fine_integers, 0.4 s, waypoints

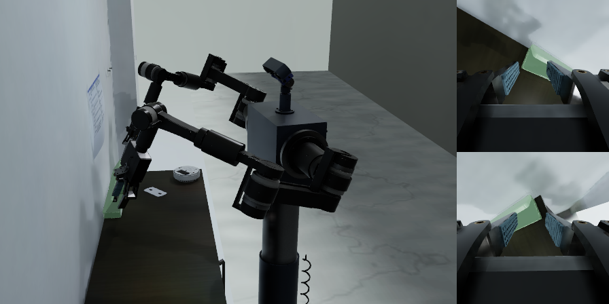R 583 -266 63, 43 16 -89, -52 -76 -38, 48. L 650 97 65, 35 -29 -89, 22 -90 38, 48. Base. Head 0 40. Camera 745 1686 793, -26 -90 -34, -96 28 0
58310,-26581,6306,-26508,8986,-5265,4794,64967,9708,6488,27250,4016,4376,4811,0,0,0,6,6971

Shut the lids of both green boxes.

56819,-26390,5063,-26559,8906,-5285,4882,63339,10023,5176,27341,4072,4394,4930,-4,0,-8,0,6853
